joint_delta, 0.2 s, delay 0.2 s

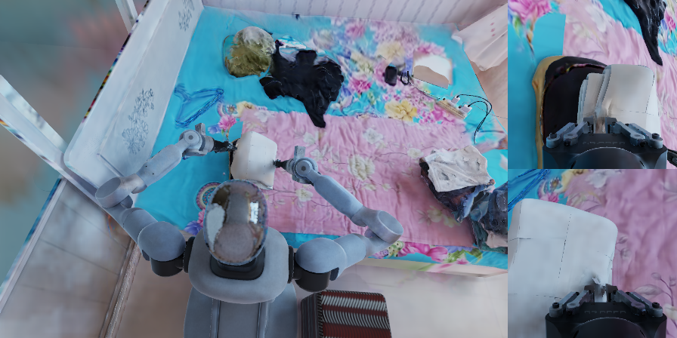R joints -9 38 -31 108 119 -31 47, 556 -105 121, 52 37 -77, 15 -93 -35, 17. L joints -1 -39 35 -91 -138 35 -36, 603 102 147, 42 -56 -71, -1 -79 62, 17. Camera -176 -44 1273, 51 3 -86, 9 -100 2

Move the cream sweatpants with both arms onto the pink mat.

R508465508492504468467484 L491470502498485473469483
